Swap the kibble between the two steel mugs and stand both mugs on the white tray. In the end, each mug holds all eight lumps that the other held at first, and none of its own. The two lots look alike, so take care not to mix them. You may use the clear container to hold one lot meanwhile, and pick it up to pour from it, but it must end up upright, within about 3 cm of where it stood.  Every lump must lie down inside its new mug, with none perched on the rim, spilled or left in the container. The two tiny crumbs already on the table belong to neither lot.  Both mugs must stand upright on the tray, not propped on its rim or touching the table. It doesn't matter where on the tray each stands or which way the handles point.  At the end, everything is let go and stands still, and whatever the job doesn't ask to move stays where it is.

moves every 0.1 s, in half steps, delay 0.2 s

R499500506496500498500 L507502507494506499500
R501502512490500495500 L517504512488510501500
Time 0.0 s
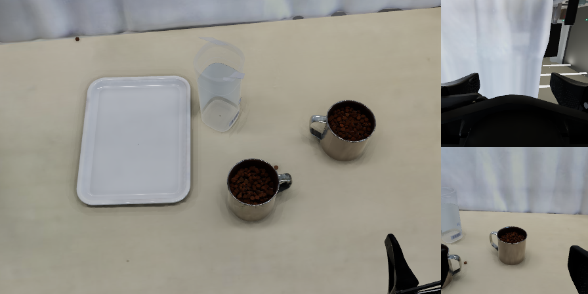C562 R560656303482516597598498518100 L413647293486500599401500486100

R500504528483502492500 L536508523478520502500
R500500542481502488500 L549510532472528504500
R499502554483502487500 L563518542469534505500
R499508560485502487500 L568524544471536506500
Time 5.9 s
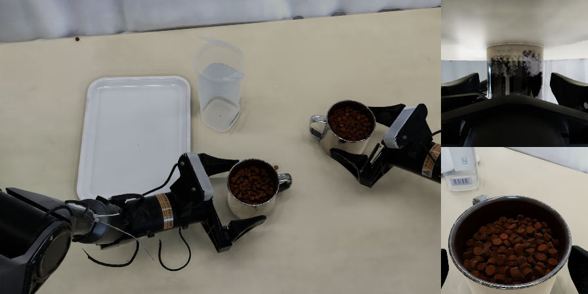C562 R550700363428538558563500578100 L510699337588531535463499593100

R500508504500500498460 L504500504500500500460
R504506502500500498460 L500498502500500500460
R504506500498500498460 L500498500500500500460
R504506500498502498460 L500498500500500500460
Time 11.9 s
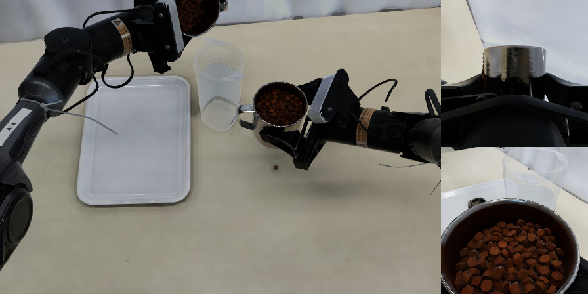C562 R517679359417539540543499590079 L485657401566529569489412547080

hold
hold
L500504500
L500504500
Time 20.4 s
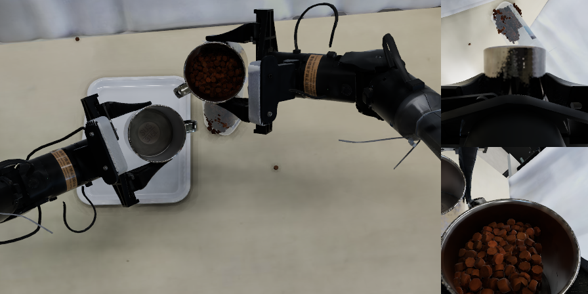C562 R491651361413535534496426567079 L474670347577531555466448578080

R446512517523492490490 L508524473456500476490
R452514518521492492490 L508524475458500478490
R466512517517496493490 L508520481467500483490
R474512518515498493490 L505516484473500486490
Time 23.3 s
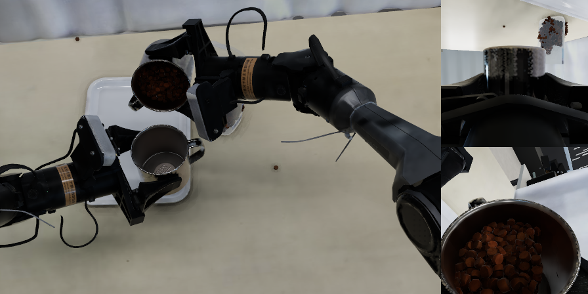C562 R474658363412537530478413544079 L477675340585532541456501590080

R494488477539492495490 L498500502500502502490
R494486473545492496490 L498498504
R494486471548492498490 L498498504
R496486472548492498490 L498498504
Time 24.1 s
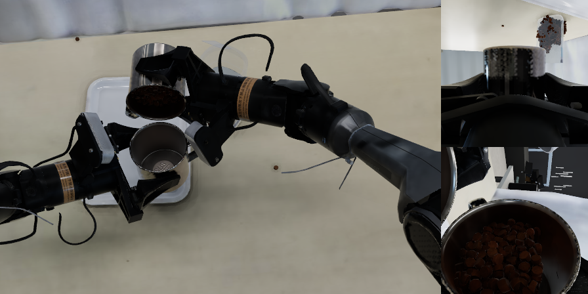C562 R472656358411526537472404499079 L476675341585532541457500590080

R496482474536492503490
R496482476528494504490
R498484480522494506490
R498484482518494506490
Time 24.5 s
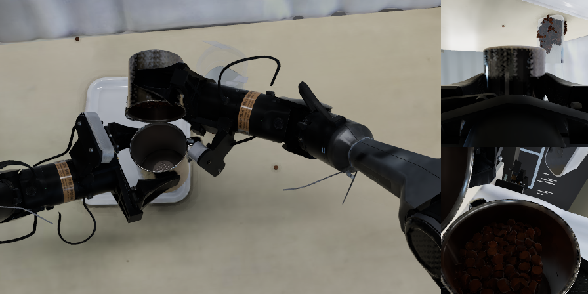C562 R471654355410518539472407477079 L476675341586532541457500590080

R498486482518494506490
R498486480516494503490
R498488480516494503490
R500488480516494505490
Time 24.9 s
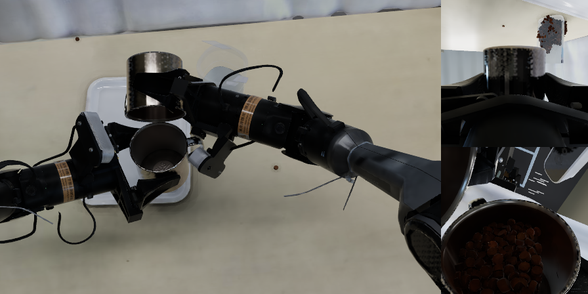C562 R471654355409514540472409470079 L476675341586532541457500590080

R500486480518494506490
R500486480518496506490
R498488480516496505490
R498488480516496505490
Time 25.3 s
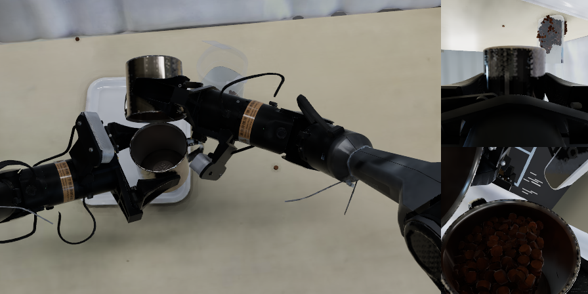C562 R472653353409511540472412462079 L476675341586532541457500590080

R500486480518496506490
R500488480520496506490
R500492478522496506490
R502498476524496504490 L502494498
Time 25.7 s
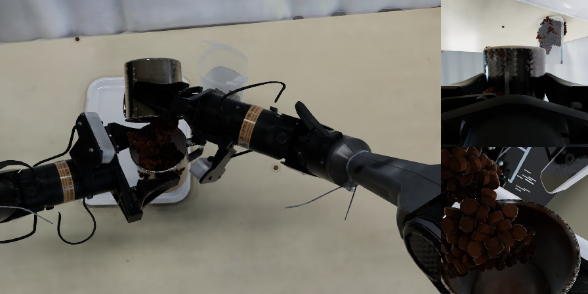C562 R471651352409505541474416452079 L476676341585534541457500590080

R502502476526496502490 L502494498
R502506476526496502490 L502494498
R502510478522498502490 L502494498
R502514480518498502490 L502494498
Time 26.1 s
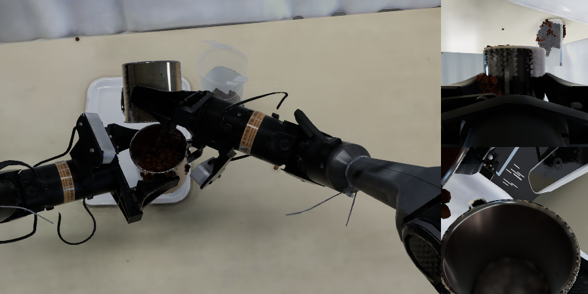C562 R471649350409498541476423441079 L476676341585534541457500590080

R500516482512498501490 L502494498
R501516486508496501490 L502494498
R501514488 L500496500
R501516488
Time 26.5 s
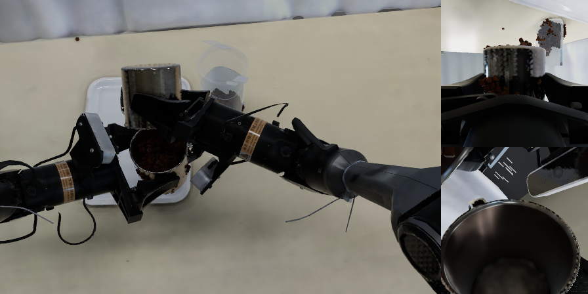C562 R471648349409493541476429434079 L476676341585533540457500590080

R501516488
R501516490
R501514492
R501508494
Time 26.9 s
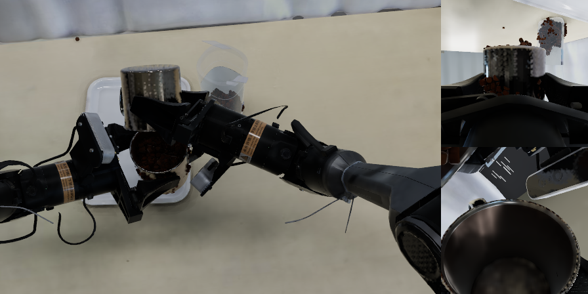C562 R471649348409492540477429433079 L476676341585533540457500590080

R500504496
R500502496
hold
hold
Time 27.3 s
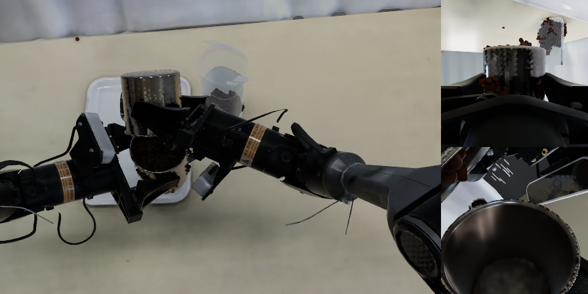C562 R471650347408493539477429433079 L476676341585533540457500590080

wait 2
R500490500494500501490 L500500502
R500478500490500501490 L497502506502498500490
R502474500477502506490 L491504515502494498490
R502472500467502509490 L484508527502492498490
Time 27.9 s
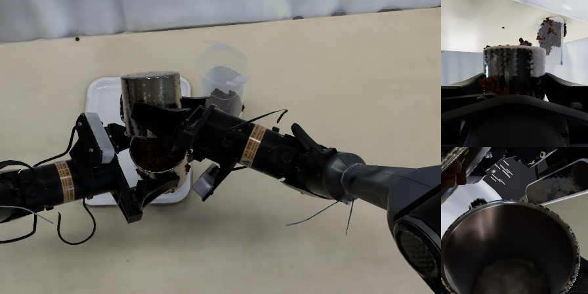C562 R471649347408494539478426436079 L476676341585533541456500590080

R508478501457504510490 L479512532502490496490
R510484499453504510490 L479516536502488498490
R514490497451504510490 L481516538502488498490
R518494496451504512490 L482514541502488498490
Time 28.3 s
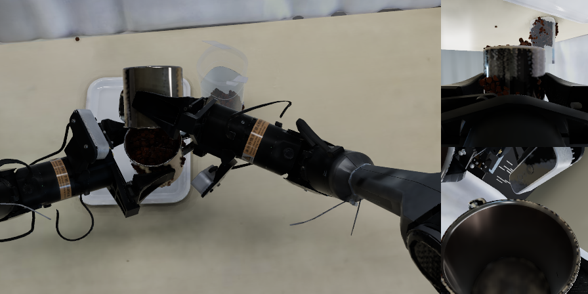C562 R473646347409497541482413454079 L473676346583531547451499587080

R521498494449504512490 L484516543500488498490
R523500492449504512490 L484518543500488500490
R527502494451506510490 L482518541500488500490
R529502494451506510490 L482520543500488502490
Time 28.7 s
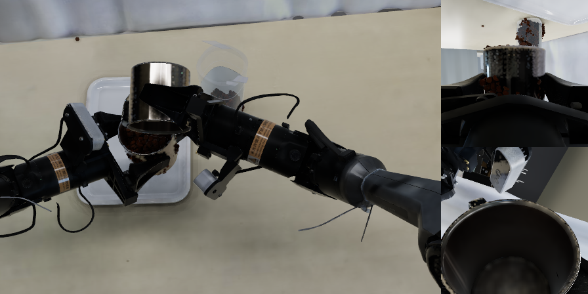C562 R475647345409502542487404477079 L471677351581529551447500584080

R531504495451508510490 L482520543500488502490
R531504495451508510490 L482520545500486502490
R531506495451508512490 L482520543500486502490
R531506495451508512490 L482520543500486504490
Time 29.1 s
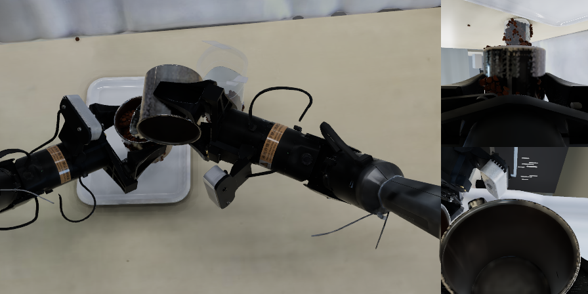C562 R480648343411509544493400507079 L468679358577527557441499580080

R531506493451508512490 L484520543500486504490
R531508493451510510490 L484520543498486504490
R531508491451510510490 L484520543498488502490
R531508491451510512490 L484520543498488502490
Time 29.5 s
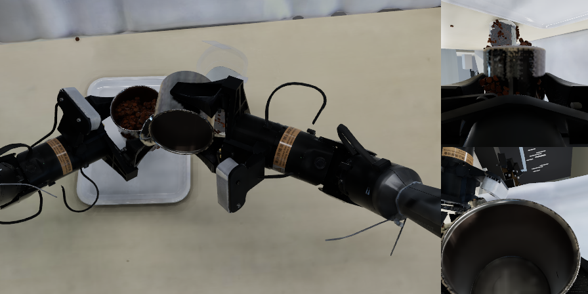C562 R484649341411515544501406534079 L465681364573528563435498576080

R533510491451510512490 L486520543500488504490
R533510493453512512490 L486520543500486504490
R533510491453512512490 L486520543500486504490
R533510491453512512490 L486520541500486502490
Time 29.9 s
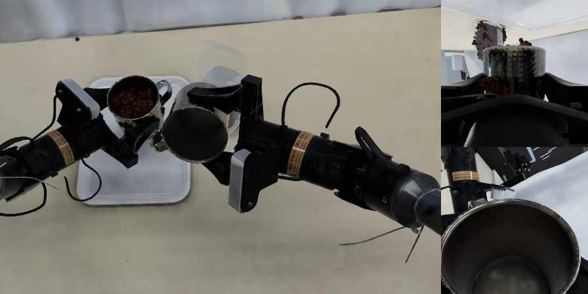C562 R488651339412520543508417555079 L463682370569528567430498572080

R533510491451512510490 L491520537498488502490
R533510491451512510490 L493520538498490502490
R533510491453514510490 L495520536498490504490
R533512491453514510490 L495520536500490504490
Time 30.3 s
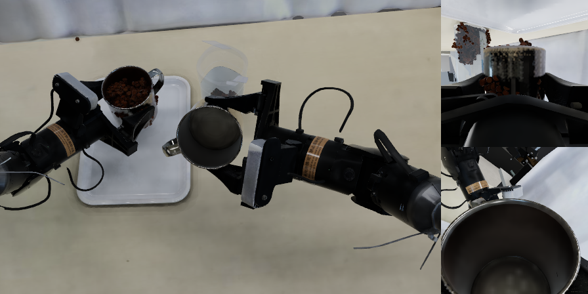C562 R492652336413526541516435575079 L460684376563528572425498566080

R533512493453514510490 L495520534500488504490
R533512493453516510490 L495520532498490504490
R531510491455516510490 L496520528498490502490
R531510491455514510490 L498522526498490502490
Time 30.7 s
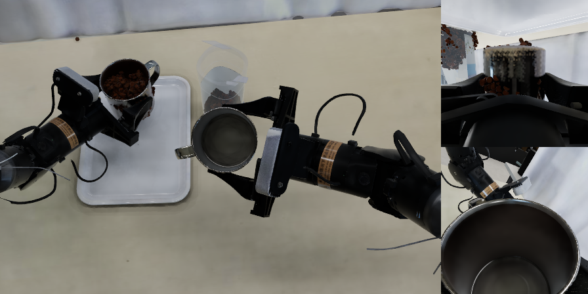C562 R497654333414531540525459587079 L458687381558528576421497561080

R529508492459514511490 L500522520498492502490
R527508492461512509490 L503522516498492504490
R523504490467512509490 L505520512498494504490
R521502492469510507490 L505520508498496504490
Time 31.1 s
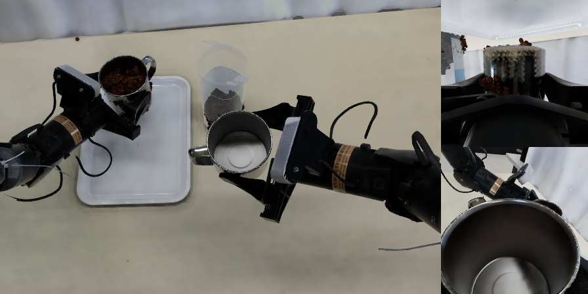C562 R501656331415536538533482593079 L457689384554529579417498556080

R517502493477508506490 L505526506
R512500497484506505490 L506532504498498502490
R508498501492504503490 L508528503
R506496503 L510524503
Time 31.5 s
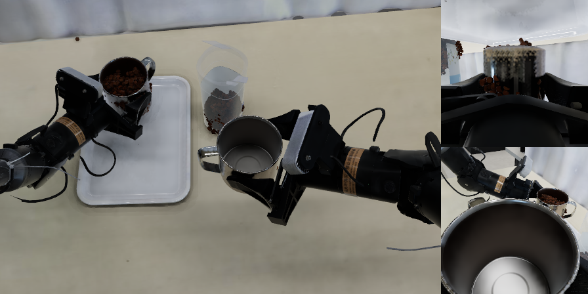C562 R503657330415538535538498593079 L456692385551530580416498554080

R504496502 L512520503
R504496502 L512518503
R504496504 L512518503
R504496504 L512510503
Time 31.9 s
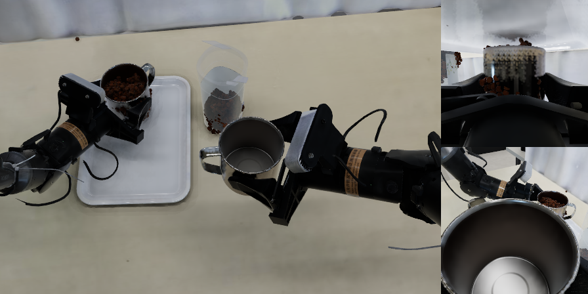C562 R504657329414538535538500593079 L456697385550532581415499553080

R504498504 L512510503
R502498502 L512510503
L512508503
L512506501
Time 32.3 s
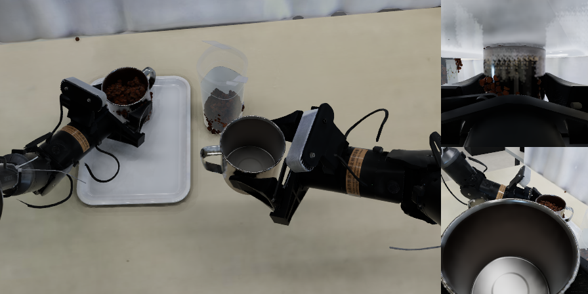C562 R504657329415538536538499592079 L456698385550531581415498553080

L510506501
L510506501
L510506501
L510506501
L508506499
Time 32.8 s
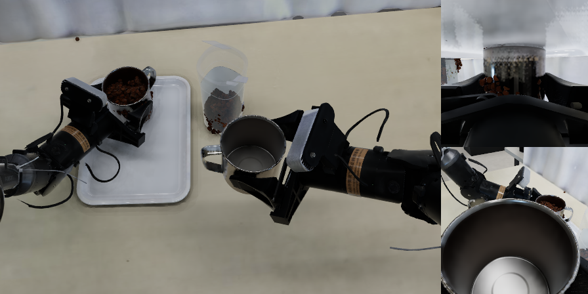C562 R504657330415538536538499592079 L456698385550530581415498553080

L506506499
L504506498
L504506498
L502506496
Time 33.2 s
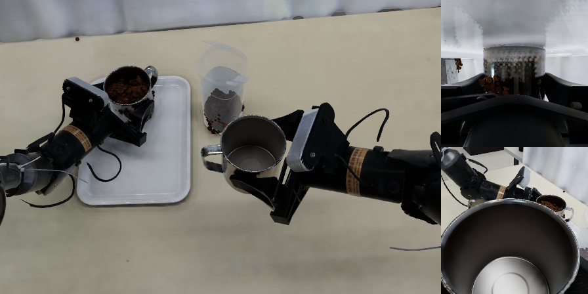C562 R504657330415538536539499592079 L457698386551530581416498554080

L502504496
L500504498
L500504498
L500504498
L500504498
L500504498
L500504498
L500504498
L500504498
L500504498
hold
L500504498500500502521
L500502498500500500521
L500502498500500500518
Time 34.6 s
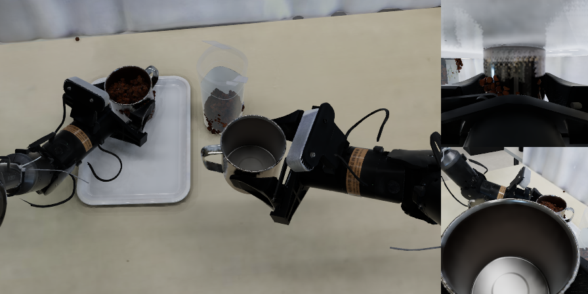C562 R504657330415538536539499592079 L457698386551530581416498554082

hold
L496502500
L496502500
hold
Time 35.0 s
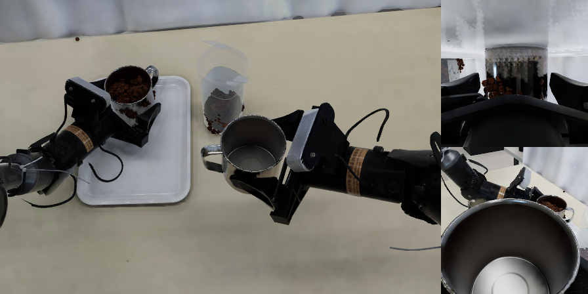C562 R504657330415538536539499592079 L458699385552530580416498555099

L489494489
L482486478
L474460456504496504500
L469430441509494509500
L496406435515492509500
L522398436517492508500
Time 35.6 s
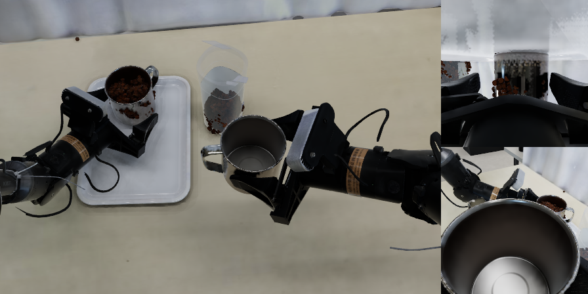C562 R504657330415538536539499592079 L455695376550532581416495554099

L551418448514496501500
L572440460510502497500
L575458470507504493500
L576472476503504490500
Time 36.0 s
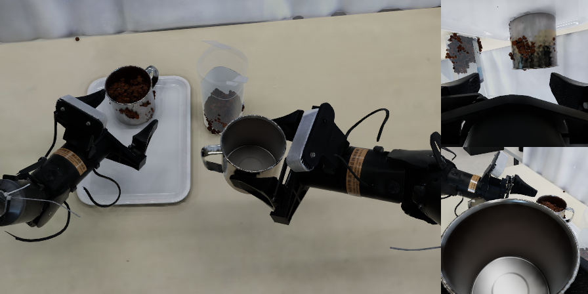C562 R504657330415538536539499592079 L461684368548528583416490553099

L580478483503506490500
L578482485503506490500
L553482492503504492500
L546486504503502490500
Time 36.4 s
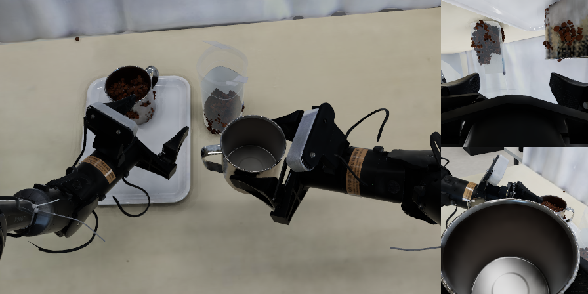C562 R504657330415538536539499592079 L475682363553526581418493556099

L541490514503502490500
L543492516503502490500
L539494513501502490500
L531494511501500492500
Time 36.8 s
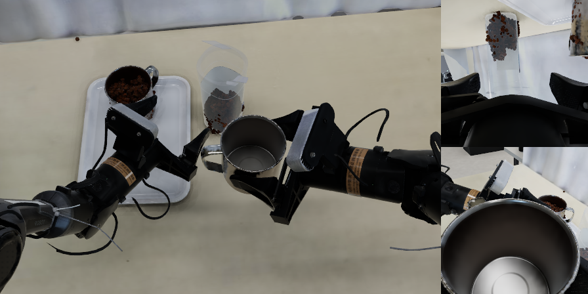C562 R504657330415538536539499592079 L482682364556523580419495558099

L525492510501500492500
L519494514501498494500
L515494517
L512496519
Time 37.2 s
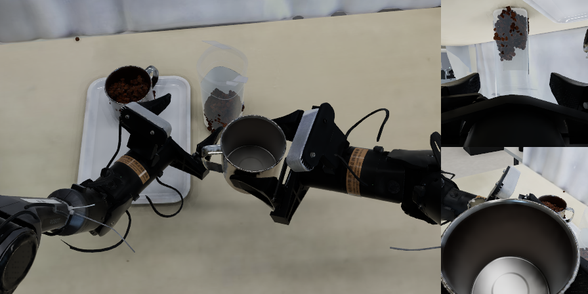C562 R504657330415538536539499592079 L486682364557522579419497559099

L512498519
L509500517
L505500510
L501500508
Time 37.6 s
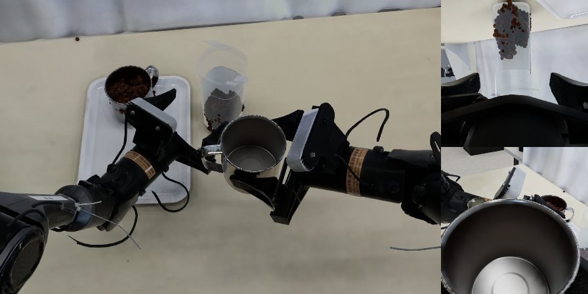C562 R504657330415538536539499592079 L488682367557520580419497559099

L501500506
L501500506
L501498506
L502498504
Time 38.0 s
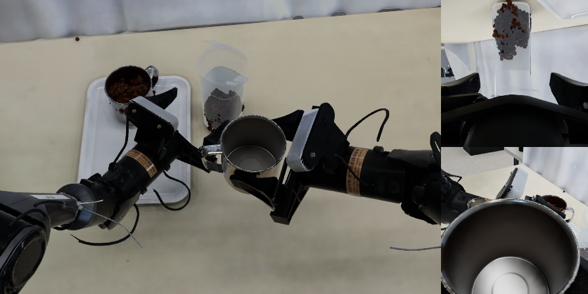C562 R504657330415538536539499592079 L488682367557520580419497559099

hold
hold
hold
hold
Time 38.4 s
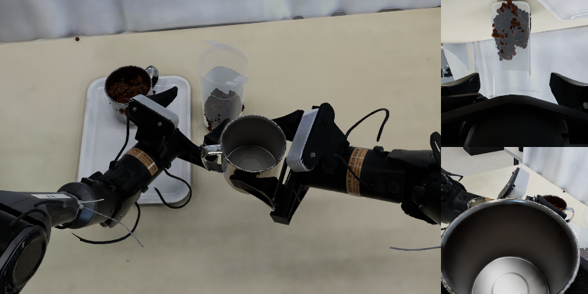C562 R504657330415538536539499592079 L488682368557521580419498558099

L509502511
L518504522
L534508543
L543512556500500498500
L532510543
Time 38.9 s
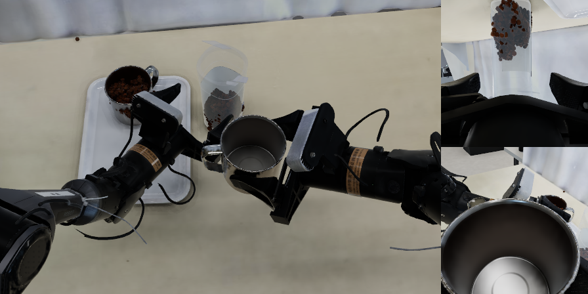C562 R504657330415538536539499592079 L491682371557520580419498558099

L527512534
L525512534
L522508530
L514506521
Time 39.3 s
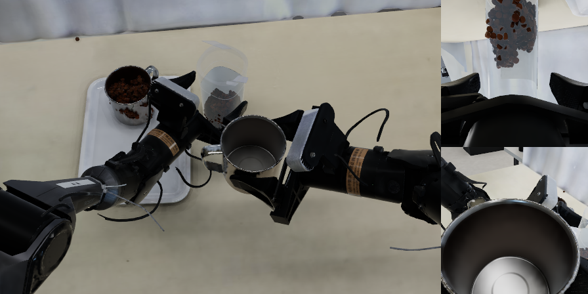C562 R504657330415538536539499592079 L497684379557520580419499558099

L507504511498500500460
L502502504498500500460
L500500502500502500460
L500500500500502502460
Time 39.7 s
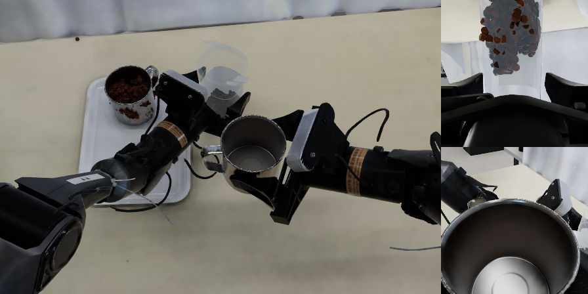C562 R504657330415538536539499592079 L499685381557520580418499558068

L500500500500502502460
L498500500500500500460
R500502502 L498484500502500500490
R500502504 L498466500
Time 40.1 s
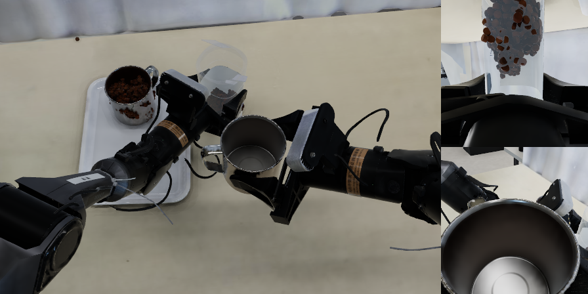C562 R504657330415538536539499592079 L499685381557521580419499558068

R501516516500504500490 L498456502511506511490
R500530528498506498490 L496446502522512522490
R501542540498508498490 L492438505534518529490
R500548546498510498490 L487432511539520531490
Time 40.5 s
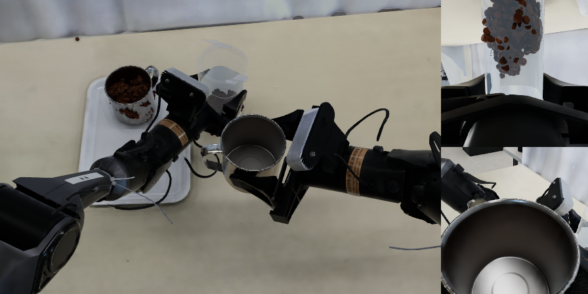C562 R504658331415538537540500592079 L499685381558524578420495560068

R500546548500510498490 L485432517541520532490
R498544548500510498490 L486430519544520530490
R496542548502508498490 L486432519546520530490
R496544548502508498490 L487432517546520530490
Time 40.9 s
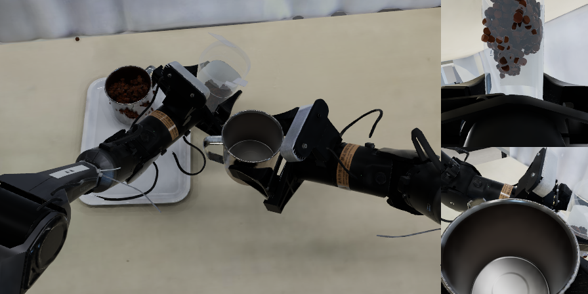C562 R505666338418540542546501589079 L497681382562523575431471567068

R496542548502508498490 L489434515546520530490
R496542546502508498490 L489436515546520530490
R494542546502508498490 L491436513546520530490
R492542545502508500490 L491438513546520530490
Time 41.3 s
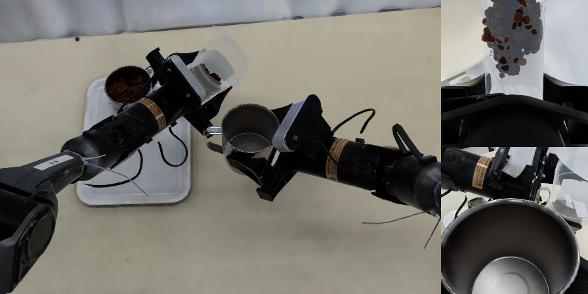C562 R504673346421541546551501586079 L494678384566523572446448566068

R492540545502508500490 L491442511546520530490
R492536542502506500490 L493446509542520526490
R491524531 L496452506535516519490
R492518527504502500490 L498456504531514515490
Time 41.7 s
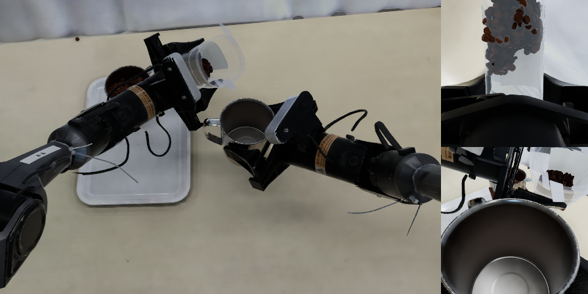C562 R504680353424541550556502583079 L492675386569522569464428559068

R490514523504502500490 L500462502527512512490
R492514521 L500464502525512512490
R492512517504502500490 L500466502523510510490
R493510513 L500466502519510508490
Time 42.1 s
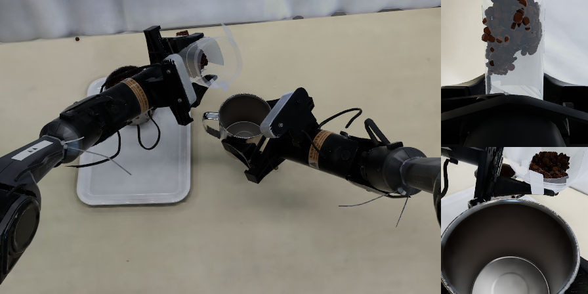C562 R503683357425541552558501582079 L491673387571522567475419553068

R493508513504502500490 L500468502520510506490
R493508515 L500468502520510506490
R493508515 L500468502520508506490
R493504509 L502468502516506503490
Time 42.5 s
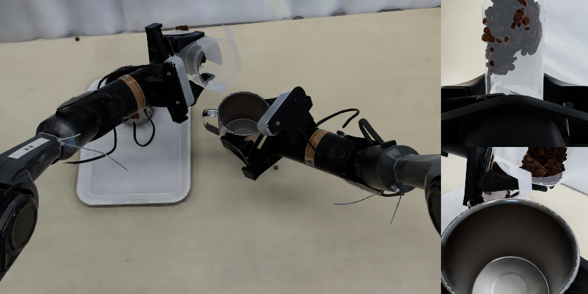C562 R503685359426540554559501580079 L491673387572522565481415550068

R494502503 L502468500514504501490
R494500501 L502468500510504499490
R494500501 L502470500510504497490
R494500501 L502470500510504497490
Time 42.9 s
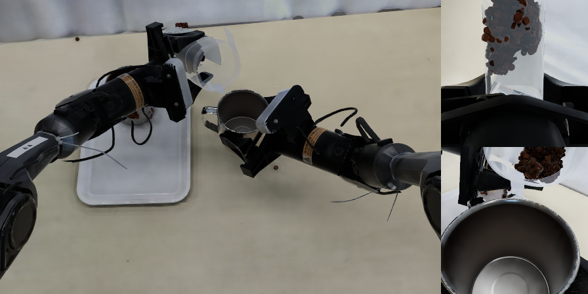C562 R503686360426540555560500580079 L491673387573522565484413547068

R494500501 L502470500508502497490
R496500500 L502476502506502499490
L500482502
L500484502
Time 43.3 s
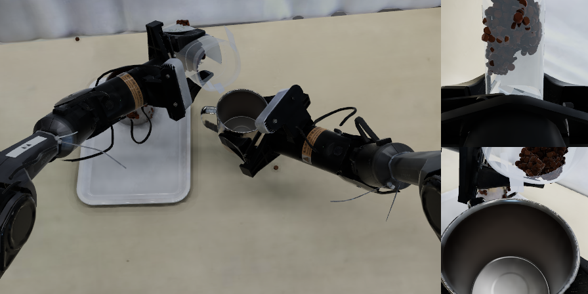C562 R503686360426540554559500581079 L491671387574520564485412545068

L500490500
L500496498
hold
hold
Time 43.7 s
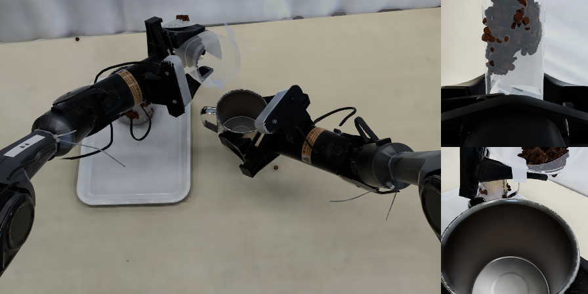C562 R503686360426540554559500581079 L491669387574519565484411544068

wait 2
L502500498502500502490
L502500498506500504490
L504492496515500511490
L504488494523500516490
